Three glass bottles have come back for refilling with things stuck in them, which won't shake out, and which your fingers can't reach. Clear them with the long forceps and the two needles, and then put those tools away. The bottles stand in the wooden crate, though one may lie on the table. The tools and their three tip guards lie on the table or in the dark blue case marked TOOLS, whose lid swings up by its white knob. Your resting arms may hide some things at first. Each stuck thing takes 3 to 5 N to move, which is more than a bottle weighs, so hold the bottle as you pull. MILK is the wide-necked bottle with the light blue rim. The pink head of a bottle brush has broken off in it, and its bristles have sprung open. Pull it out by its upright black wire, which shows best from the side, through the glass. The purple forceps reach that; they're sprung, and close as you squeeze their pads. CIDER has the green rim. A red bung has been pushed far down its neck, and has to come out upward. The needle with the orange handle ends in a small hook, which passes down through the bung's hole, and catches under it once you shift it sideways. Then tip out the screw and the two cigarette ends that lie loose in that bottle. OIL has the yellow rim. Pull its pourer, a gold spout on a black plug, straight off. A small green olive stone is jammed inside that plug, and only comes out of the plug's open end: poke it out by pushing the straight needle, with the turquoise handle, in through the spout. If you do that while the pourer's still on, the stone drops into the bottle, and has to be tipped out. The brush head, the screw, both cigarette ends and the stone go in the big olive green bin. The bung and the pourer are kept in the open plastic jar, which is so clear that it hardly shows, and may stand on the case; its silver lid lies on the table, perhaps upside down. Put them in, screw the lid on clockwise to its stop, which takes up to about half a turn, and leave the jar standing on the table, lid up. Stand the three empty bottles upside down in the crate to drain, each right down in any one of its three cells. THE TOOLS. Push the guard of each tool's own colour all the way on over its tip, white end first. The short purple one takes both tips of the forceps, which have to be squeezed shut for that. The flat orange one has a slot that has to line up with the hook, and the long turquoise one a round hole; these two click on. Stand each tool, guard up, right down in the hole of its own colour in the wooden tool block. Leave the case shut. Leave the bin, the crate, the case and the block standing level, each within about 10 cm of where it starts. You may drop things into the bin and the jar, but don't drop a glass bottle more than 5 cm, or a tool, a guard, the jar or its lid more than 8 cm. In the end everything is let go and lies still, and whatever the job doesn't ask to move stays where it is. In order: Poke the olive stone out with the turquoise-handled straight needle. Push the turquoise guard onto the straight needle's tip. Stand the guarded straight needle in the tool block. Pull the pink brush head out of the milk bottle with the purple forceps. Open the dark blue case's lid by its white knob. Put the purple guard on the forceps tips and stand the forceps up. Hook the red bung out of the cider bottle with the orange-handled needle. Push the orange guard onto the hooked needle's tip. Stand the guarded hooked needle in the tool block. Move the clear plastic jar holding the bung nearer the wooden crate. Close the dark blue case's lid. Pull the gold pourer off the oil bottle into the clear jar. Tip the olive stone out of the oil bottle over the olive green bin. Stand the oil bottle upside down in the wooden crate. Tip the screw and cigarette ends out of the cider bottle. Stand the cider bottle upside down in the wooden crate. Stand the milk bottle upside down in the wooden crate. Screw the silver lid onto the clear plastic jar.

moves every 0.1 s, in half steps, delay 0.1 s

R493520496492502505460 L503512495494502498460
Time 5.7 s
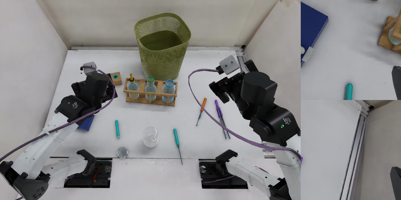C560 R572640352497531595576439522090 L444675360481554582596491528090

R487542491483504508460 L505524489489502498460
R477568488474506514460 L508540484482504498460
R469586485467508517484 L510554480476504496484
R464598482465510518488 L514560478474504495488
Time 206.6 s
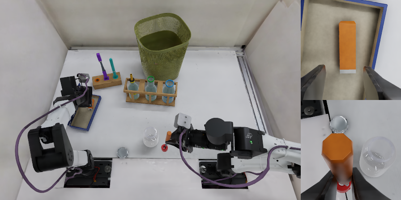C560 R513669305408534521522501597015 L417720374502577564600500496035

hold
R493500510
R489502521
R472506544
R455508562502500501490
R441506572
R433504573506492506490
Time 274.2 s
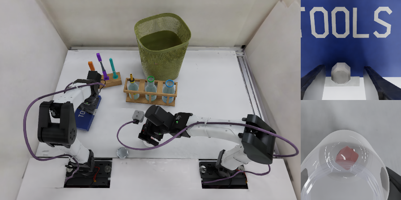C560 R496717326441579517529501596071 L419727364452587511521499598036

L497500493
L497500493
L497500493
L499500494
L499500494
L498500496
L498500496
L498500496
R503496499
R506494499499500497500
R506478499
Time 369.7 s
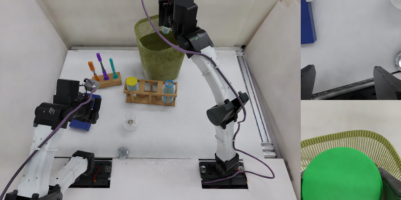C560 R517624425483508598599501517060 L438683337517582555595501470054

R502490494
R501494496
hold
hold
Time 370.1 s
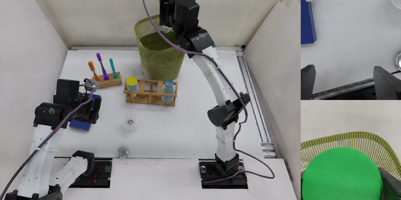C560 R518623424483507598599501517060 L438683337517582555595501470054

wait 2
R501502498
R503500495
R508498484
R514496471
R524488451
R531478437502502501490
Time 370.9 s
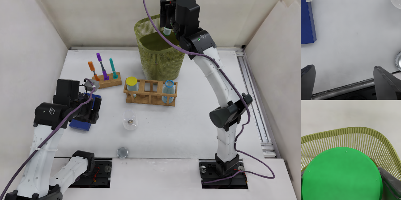C560 R519624421483509598599500517060 L438683337517582555595501470054

R543470416501504503490
R547468402
R534490393490508501490
R518512392481512500490
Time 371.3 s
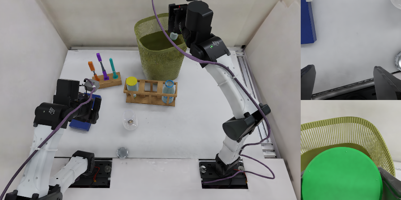C560 R527618406484508598599501516060 L438683337517582555595501470054

R486552405468514498490
R464600419456516495490
R446640448451522492490
R436656470453526491490
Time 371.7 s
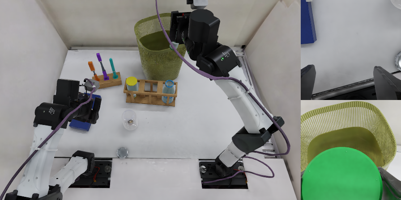C560 R521621389486519597599506513060 L438683337517582555595501470054

R426666497459530493490
R415680514463532490490
R415688524468532491490
R417688525473530490490
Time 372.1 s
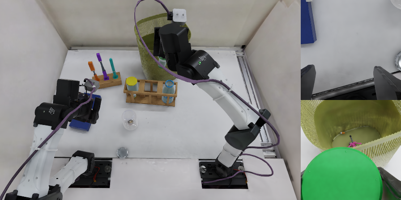C560 R509638389493531595600508505060 L438683337517582555595501470054

R430682524479528489490
R443676522483524489490
R465662518489520488490
R485646512493516488490
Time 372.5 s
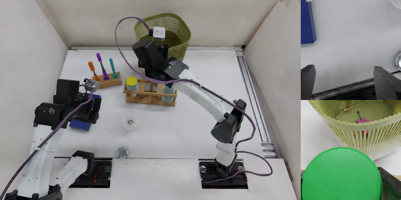C560 R498663392500541591600507497060 L438683337517582555595501470054

R500632507498512489490
R505620503499510490490
R506606502501510491490
R508590503503510495490
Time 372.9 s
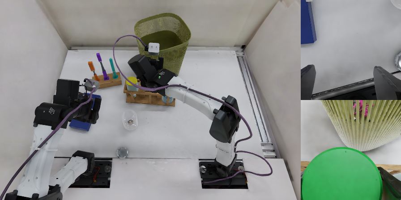C560 R498680392503544590600502496060 L438683337517582555595501470054

R508580503507510497490
R509584501505510496490
R512574500503510495490
R511562502503510495490
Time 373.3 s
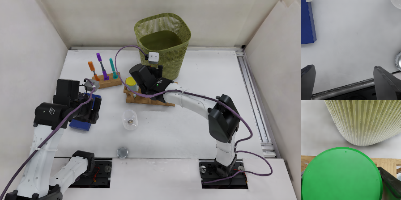C560 R497691392502543590600504495060 L438683337517582555595501470054

R511548502503510495490
R512548500503508492490
R509546497500506493490
R508544495498504492490
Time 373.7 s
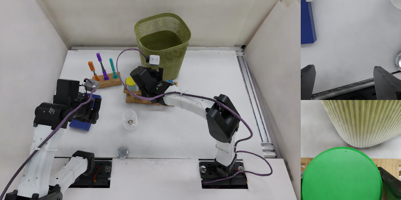C560 R498692393504540592600505494060 L438683337517582555595501470054

R507544497497504491490
R507544497494504491490
R507544497494504491490
R507544497494504491490
R507542497494504491490
R507542497494504491490
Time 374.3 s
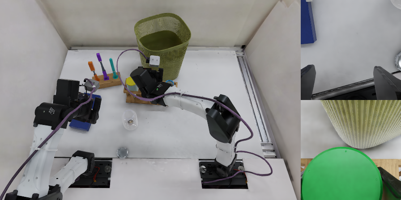C560 R498692393504539592600506493060 L438683337517582555595501470054

R507542497494504491490
R507540497494502491490
R505540496494500491490
R505540496492500490490
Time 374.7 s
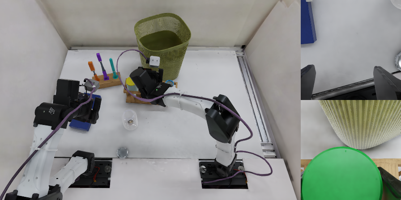C560 R498692393506538592599506491060 L438683337517582555595501470054

R504540498491498492490
R504540498491498492490
R504540498491498492490
R503540495489498491490
R502524497493498493490
R501508498495498497490
R501492498497500498490
R502478501500500500490
R502478501
R503478502
R502480501
R502480501
R503480502
R503480502
R502480501
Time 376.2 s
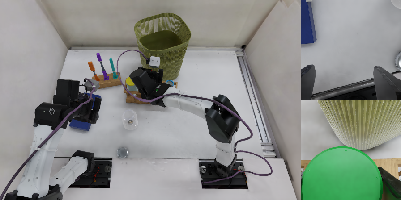C560 R498692392506538592599506491060 L438683337517582555595501470054

R500482500
R500488500
R503494499
R503496499
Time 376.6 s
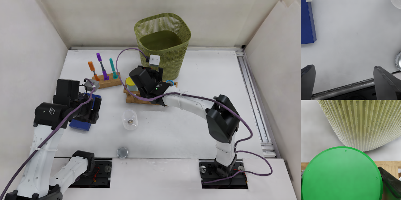C560 R498690393506538592599506491060 L438683337517582555595501470054

R501496498
R500494500
R500494500
R500494500
R500494500
R500494500
R500494500
R500494500
R500494500
R502494501
R500494500
R500494500
R500494500
R500494500
R501488498513500499490
R502480497525500497490
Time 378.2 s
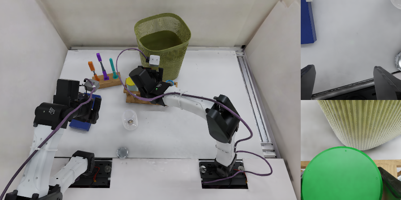C560 R498690393506538592599505491060 L438683337517582555595501470054

R506474494540502493490
R508470491553504489490
R507466493557506489490
R512458500558510492490
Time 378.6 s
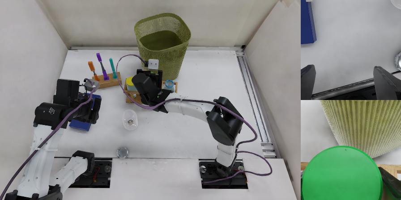C560 R497689390502518598600501498060 L438683337517582555595501470054

R516466505543512499490
R515478507529512502490
R510514507515510503490
R507548504506506499490
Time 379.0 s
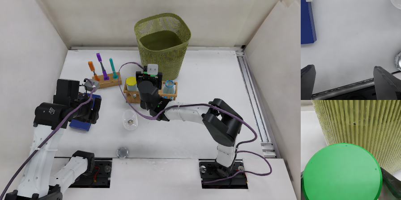C560 R498681391506503600600504494060 L438683337517582555595501470054

R503564502501504496490
R499574502498502492490
R497576501497500491490
R498578499495500490490
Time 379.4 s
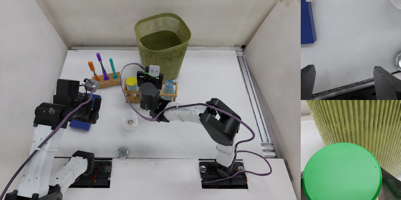C560 R498682391508500600599507492060 L438683337517582555595501470054

R500580500493498488490
R500574500493498488490
R500572500493498488490
R498572499493498488490
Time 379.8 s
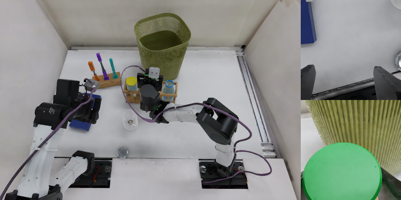C560 R498685391508500600599507492060 L438683337517582555595501470054

R497572498493498488490
R498570499493498488490
R499566497493498488490
R501562498493498488490
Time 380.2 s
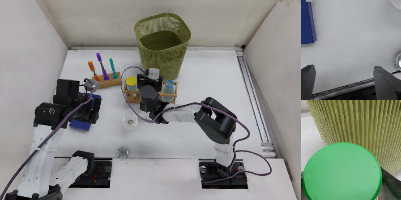C560 R498687391509500600599507491060 L438683337517582555595501470054

R499560497493498488490
R499560497493498488490
R499554497493498488490
R501538498494498491490
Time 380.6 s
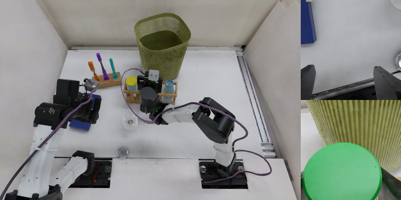C560 R498691391509501600599505491060 L438683337517582555595501470054

R500524500495498492490
R500520500497498493490
R499510502
hold
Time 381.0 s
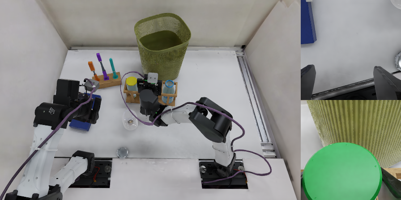C560 R498694391508502600600502491060 L438683337517582555595501470054

hold
hold
R500498500500498500527
R500498500500500500527
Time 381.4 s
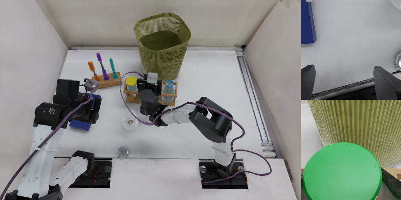C560 R498694391508502600600502492072 L438683337517582555595501470054

R500498500500500500524
hold
hold
hold
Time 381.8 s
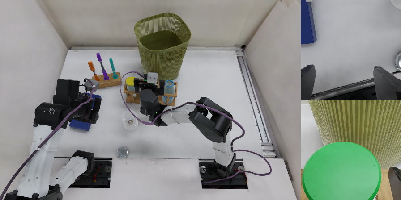C560 R498694391507502600600502493086 L438683337517582555595501470054

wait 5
R501498498 L509500508503498499514
R502496497498500499500 L517500518508498498514
R502486494 L530500527511498498511
R502478489497500498500 L539504532514496497500
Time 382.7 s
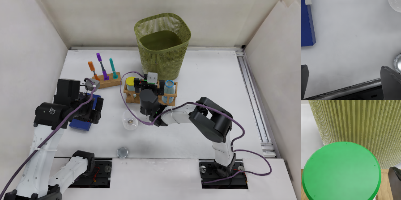C560 R498695391507502600600501493086 L440682339518580557595500469068

R501458484497500498500 L546512535515494495500
R503436481 L550518537515492495500
R502414475499502502500 L555518540516490494500
R496400469 L557514544519490493500
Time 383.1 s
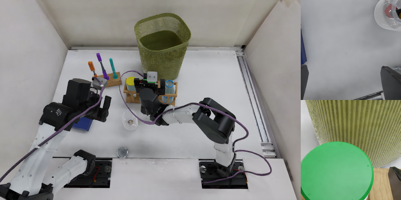C560 R500691389508505600600497492086 L448683343522575562594500466068

R502408461496496502500 L562512548522488493500
R512426455491492499500 L564512549522488493500
R535450454484488495500 L567512548524486492500
R548468455478486493500 L568512549524486492500
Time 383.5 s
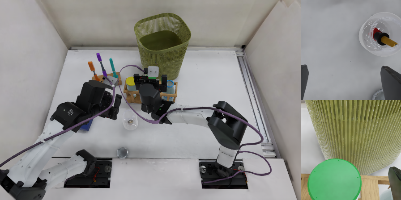C560 R502678385506506600600497494086 L459684348525569568594500465068

R557490449472482491500 L569510547527484491500
R564510446468480491500 L572508547527484491500
R569526442463478488500 L572508547528484490500
R576534445460478488500 L572506544528484490500
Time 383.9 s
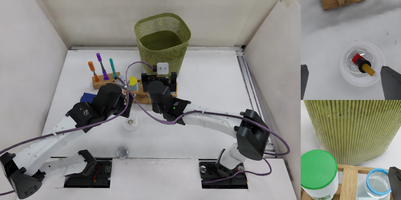C560 R510672377497516599600495504086 L471686353526561575594501466068

R579536441459478490500 L570506543531482489500
R581540438459478490500 L569504540531482489500
R556538451465484492500 L548502533525484490500
R554540449465484492500 L544502531523484491500
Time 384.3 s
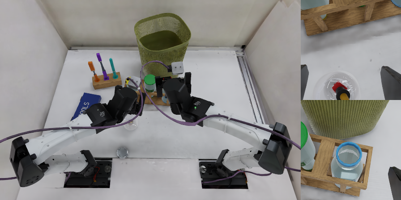C560 R523672370489531594599494513086 L483688358526551582595502469068

R555542448462484492500 L545502529524484489500
R548536455468486494500 L541504522520486491500
R558522452471488498500 L546514521518486495500
R562518449469488499500 L548516522519486496500
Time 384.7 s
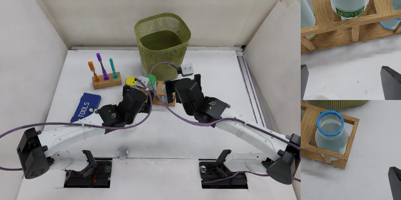C560 R531675364485543589598493520086 L490689361525543587596501472068

R548522460475492498500 L537512517517488496500
R557520456473492497500 L544512517518488495500
R557518453473490497500 L545508519520488494500
R546516463476492496500 L535506516518488495500
